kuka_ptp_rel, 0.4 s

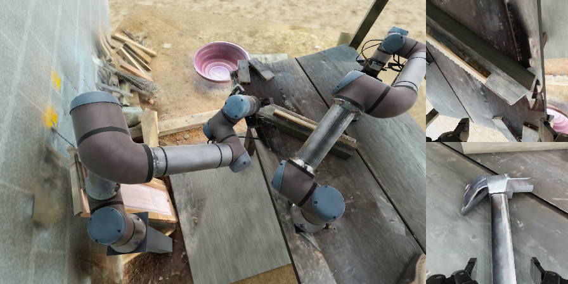R joints 45 -27 31 -66 -92 -3, 600 -818 47, -36 31 -88, 66 75 0, 70. L joints 19 -67 102 -165 -69 -61, 452 -224 207, 54 -45 -71, 16 88 -44, 87. Camera -152 18 1019, 47 -3 -88, -10 -100 -2

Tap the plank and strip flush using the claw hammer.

R: PTP_REL {A1 -0.01, A2 4.07, A3 -13.72, A4 9.25, A5 0.25, A6 -0.13}
R: GRIP(87.6)
L: GRIP(87.6)
